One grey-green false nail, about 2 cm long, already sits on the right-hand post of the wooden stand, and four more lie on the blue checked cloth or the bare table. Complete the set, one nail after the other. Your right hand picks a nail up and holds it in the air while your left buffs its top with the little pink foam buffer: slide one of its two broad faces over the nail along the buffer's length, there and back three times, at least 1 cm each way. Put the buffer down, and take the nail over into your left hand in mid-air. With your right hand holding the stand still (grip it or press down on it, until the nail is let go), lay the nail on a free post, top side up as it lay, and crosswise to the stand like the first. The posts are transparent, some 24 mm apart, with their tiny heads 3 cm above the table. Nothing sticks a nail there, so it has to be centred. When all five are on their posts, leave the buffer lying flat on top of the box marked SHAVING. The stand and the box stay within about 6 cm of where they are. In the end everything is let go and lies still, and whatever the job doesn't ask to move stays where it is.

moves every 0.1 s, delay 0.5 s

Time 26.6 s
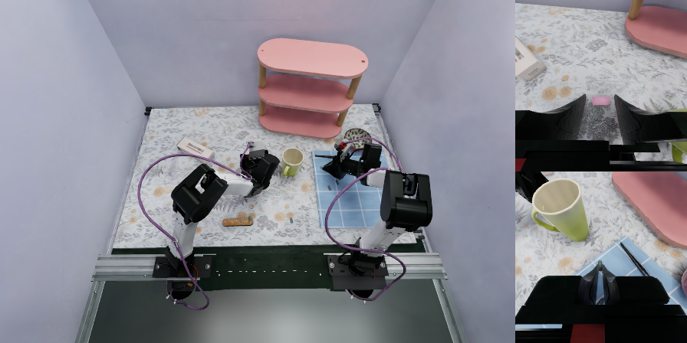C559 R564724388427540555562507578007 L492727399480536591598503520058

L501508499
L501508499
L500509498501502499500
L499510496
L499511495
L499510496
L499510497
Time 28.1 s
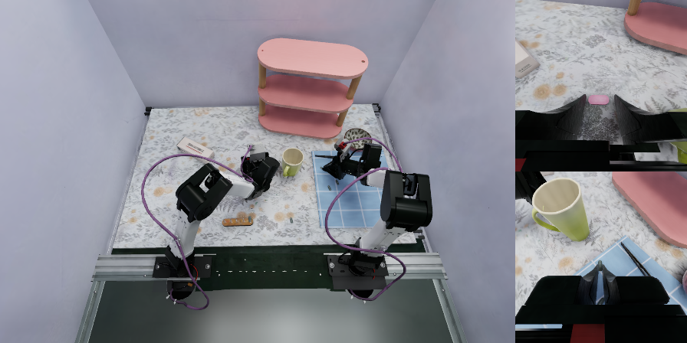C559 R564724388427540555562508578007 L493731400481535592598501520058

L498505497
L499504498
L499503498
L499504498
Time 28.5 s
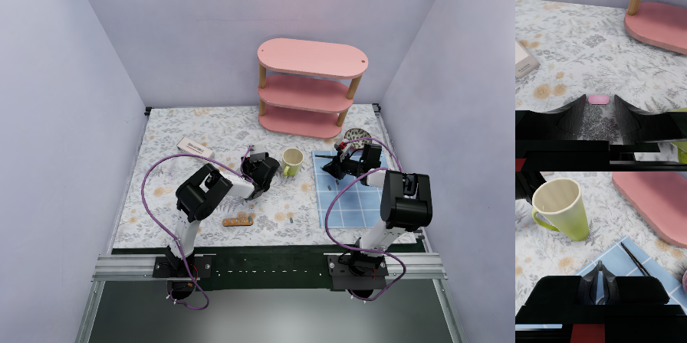C559 R564724388427540555562508578007 L493731399481535592598501520058

L499504498
L499504498
L499504498
L499504498
L499504498
L500503499
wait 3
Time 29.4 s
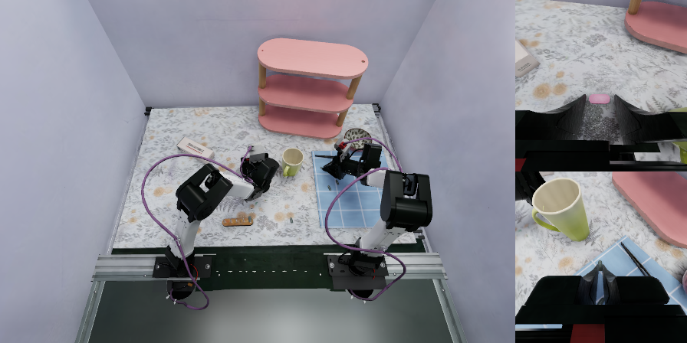C559 R564724388427540555562508578007 L492732399481535592598501520058

R500498500 L501500500499502501470
R500495500 L501500500499502501470
R500490499 L500500500499501501477
R500486499 L500500500499501500493
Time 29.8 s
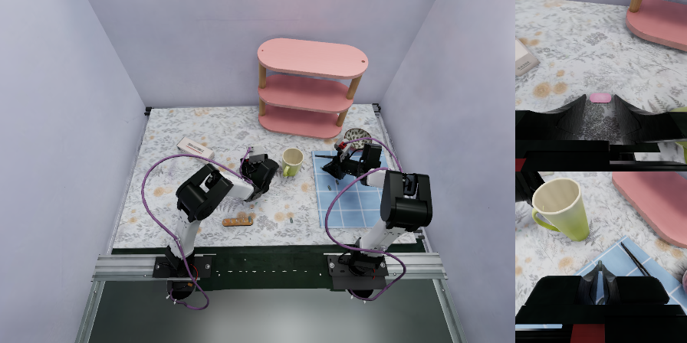C559 R564724388427540555562508578007 L492732399481535592598501520058

R499480499 L500500500499501500493
R498477499 L500500500499501500493
R496474497500497500500
R493473494499495499500
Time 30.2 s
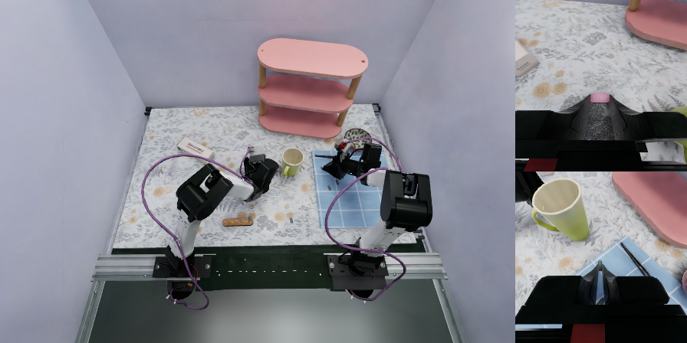C559 R564724388427540555562508578007 L492732399482535592598502519036

R486473491498492499500 L500492499
R481474488498490499500 L500484499
R474478484498488499500 L500474497500505500490
R471481481497488499500 L499463496500509500490
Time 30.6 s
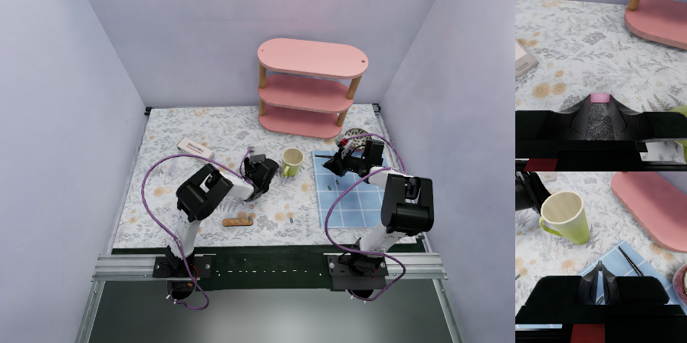C559 R564718389427539556563506578007 L492732399482535592598502518036

R469484480497488499500 L500456495501516500490
R469485481498487499500 L502453495502521499490
R469486482499487499500 L501458495502524499490
R469487482499487499500 L502462495502526498490
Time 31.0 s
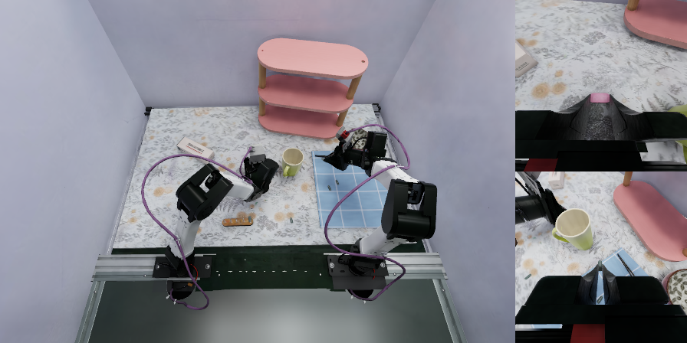C559 R561708389424540551557505582007 L492732398483536592598502517036

R468488482499487499500 L505464494503527498490
R467487481500487499500 L507463494504528497490
R467487482500487499500 L509462493504529496490
R468488482500487499500 L508463492504529496490
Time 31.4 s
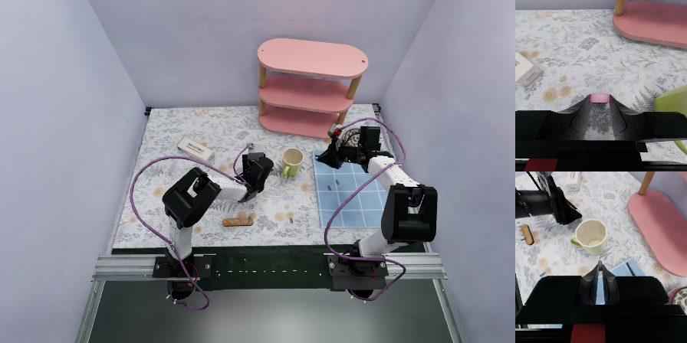C559 R553703385420541543549505587007 L492724395496537593600503503036

R468489483500487499500 L509464491504529496490
R468490483500487499500 L509467488504530497490
R468493483500487499500 L508471486503530498490
R468496483499487499500 L507473484502531498490
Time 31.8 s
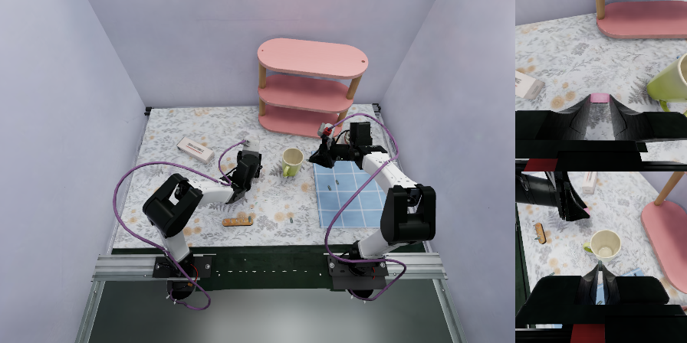C559 R543699381415543532537505593007 L491717392520539590597503477036

R468499483498488499500 L507474482501531499490
R468502484498488499500 L507474481501531498490
R468505485497489498500 L508473480501531498490
R469506486497490498500 L509470480502532498490
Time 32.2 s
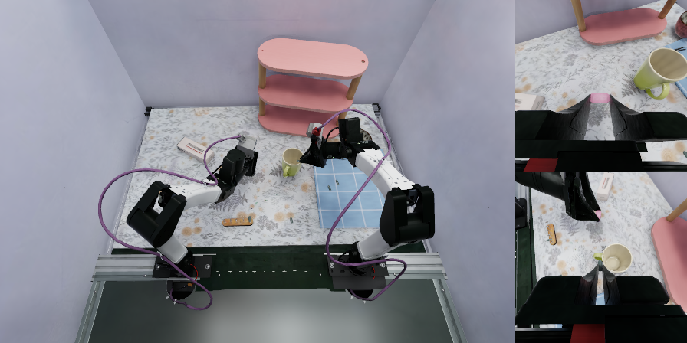C559 R534695378413543523527503596007 L492710391540536584590501457036

R472506488498491498500 L509465481503532497490
R475507490498493498500 L510461481504532496490
R479510492498494498500 L509461480504532496490
R481511494498496497500 L508463478503532496490
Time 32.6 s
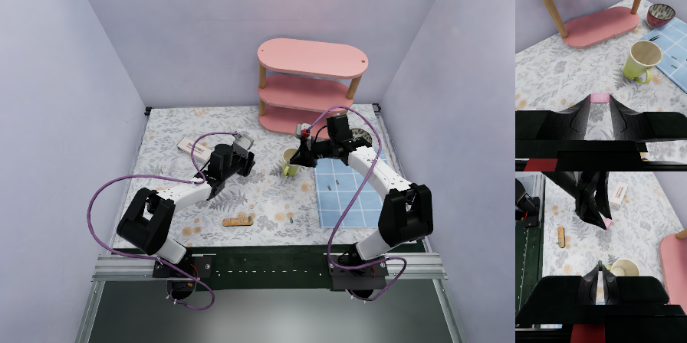C559 R524692374411543513515501599007 L492706387560537571577500436036

R483513496498497497500 L507464476503532496490
R485513498498498497500 L505466474502532496490
R487514501 L505469472501532497490
R489514503 L505473470500532497490
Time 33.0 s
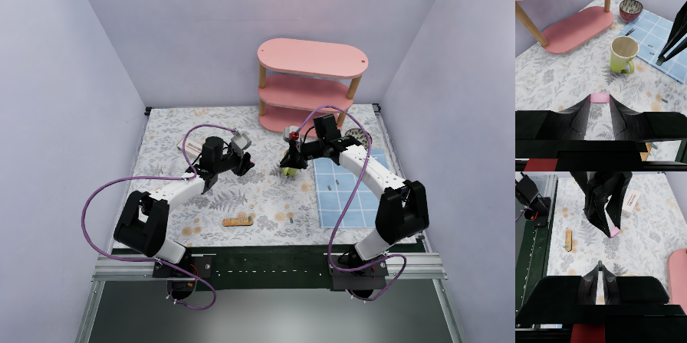C559 R516691370410543505505500600007 L492702383576537553558498418036

R491514504 L506479469498529498490
R492513504 L505485468497525498490
R494515504 L503488470496521498490
R496515503 L502490476496515498490
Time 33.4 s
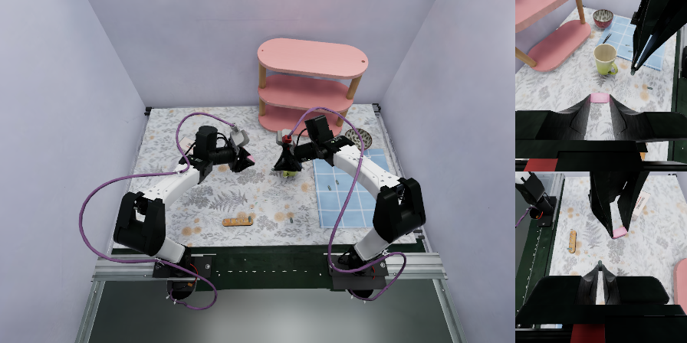C559 R511692367410544499500502600007 L494692379589534530531501405036

R496517502498502498500 L503493481496511497490
R497518501498502498500 L504496485497507497490
R497519500498501498500 L506498487497505497490
R498520499497501497500 L507498488498504497490
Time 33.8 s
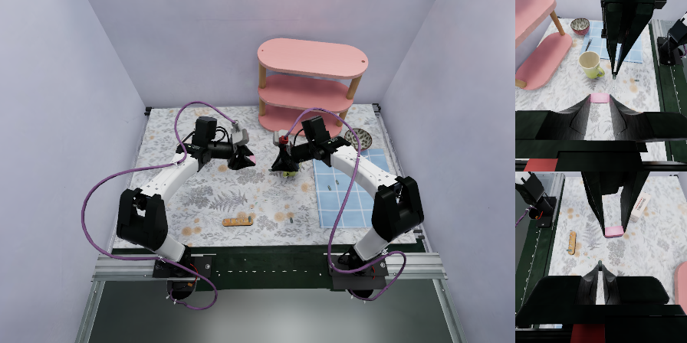C559 R509692367410543499500500600007 L496688373594534509509502400036

R498521499497501497500 L507501489497504497490
R497522499497501497500 L507502491498504497490
R497522499496501497500 L506499493498503497490
R498522498496502496500 L504498494498502497490
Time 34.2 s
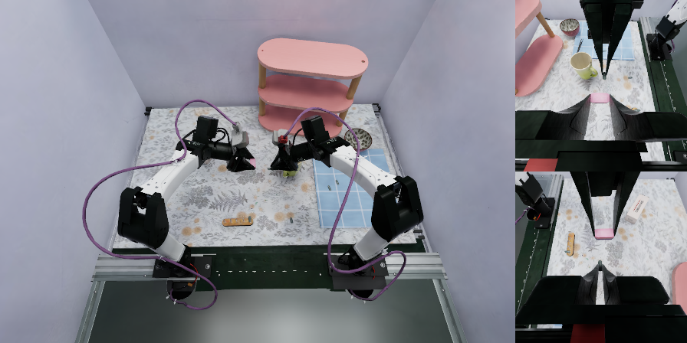C559 R508692368409542500500499600007 L496687371594534504504501400036

R499521498496502496500 L504497494497502497490
R500520498496502497500 L503496494497502497490
R500519498496501497500 L503496494497502497490
R500519498496501497500 L503496493497502497490
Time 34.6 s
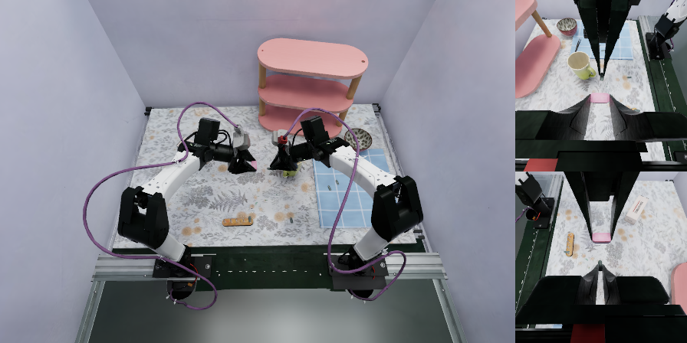C559 R508693368409542500500498600007 L497689370594534502502501400036

R500518498496501497500 L503496493496502498490
R500518498496501497500 L502496493496502498490
R500519498496501497500 L503495493496502498490
R500518498496501497500 L502495493496502498490
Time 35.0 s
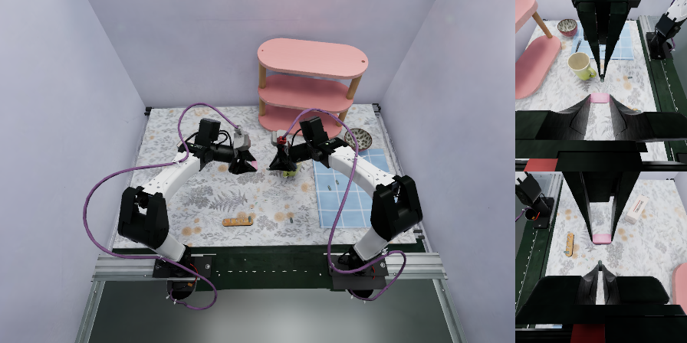C559 R507693368409542500500499600007 L497689370594534503502502400036

R500518498497501497500 L502495493496502498490
R500518498496501497500 L502495493496502498490
R500519498496501497500 L502495493496502498490
R500518498496501497500 L502495493496502498490
R500518498496501497500 L502495493496502498490
R500518498496501497500 L502495493497502498490
R500518498496501497500 L502496495498502498490
R500518498496501497500 L501496497
R500517498497501497500 L501496499
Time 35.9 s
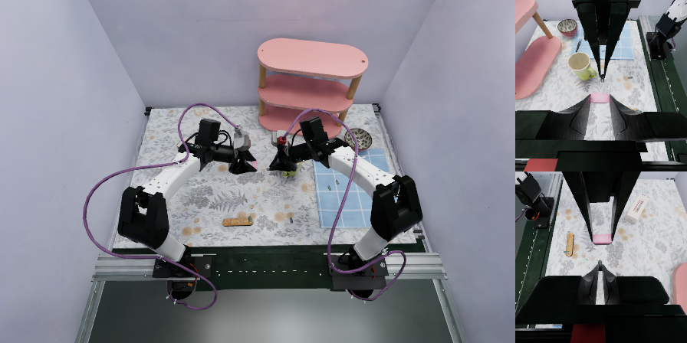C559 R507693368409542500500499600007 L497690370594534503502502400036

R500513498498501498500 L501497499
R500506500 L500497500
L500497500
L500497500
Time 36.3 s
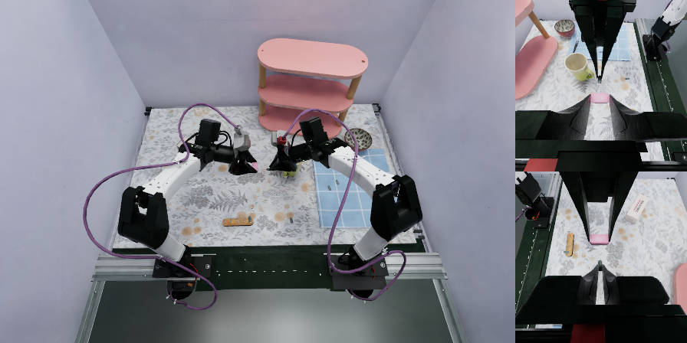C559 R507694368410543500500500600007 L498689369595532500501499400036

L500497500
L500497500
L500497500
L500497501
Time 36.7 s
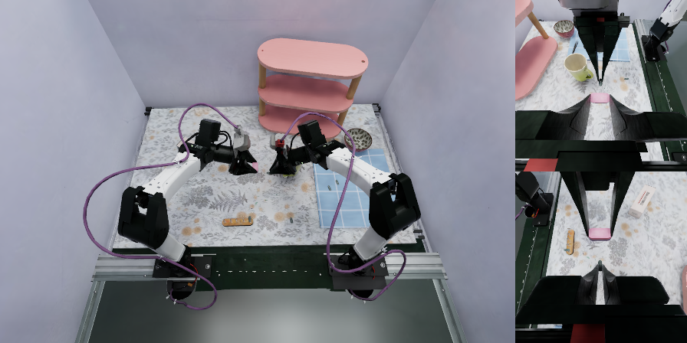C559 R507698368411545499500503600007 L498689368595532500501498400036

L500497501
L500498501
L500498501
L503499501
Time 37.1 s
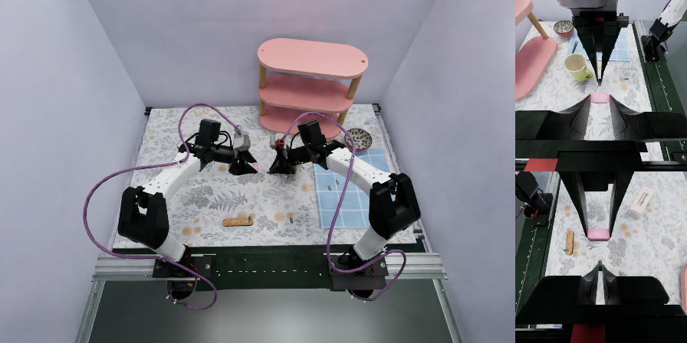C559 R507698368410545500501502600007 L498689368595532500500498400036

L505500502
L508502502
L507502503
L508504505
L507507506
L508509506
L509512506
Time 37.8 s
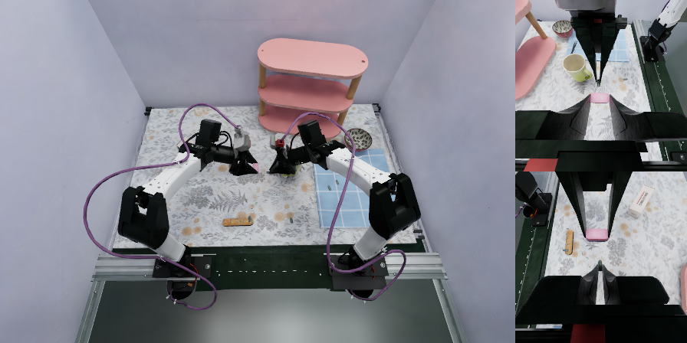C559 R507698368411545500501502600007 L498689368595532499500497400036

L506513506500497502490
L505514507500497502490
L505516508500496502490
L506517508501496503490
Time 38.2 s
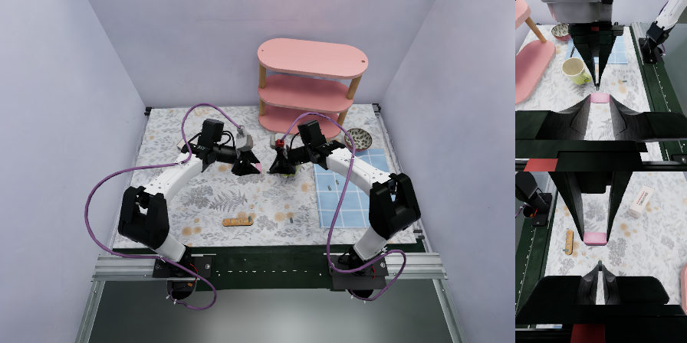C559 R507698368411545500501502600007 L501688367595530498498498400036

L507518508501496503490
L507517508501496503490
L506518509501496503490
L504518509501496503490
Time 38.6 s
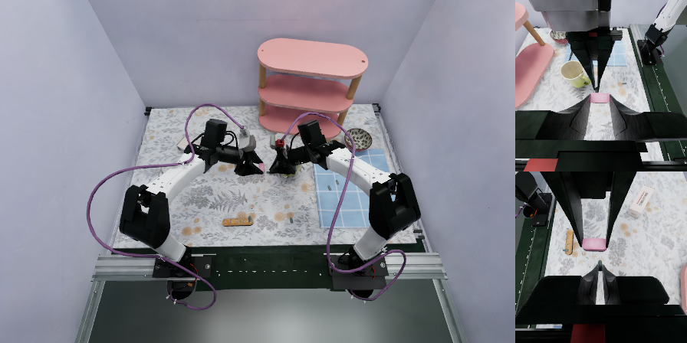C559 R507698368411545500501502600007 L503688367596529496497498400036

L502518509501496503490
L500518508501495503490
L499518508501495503490
L499518507501496503490
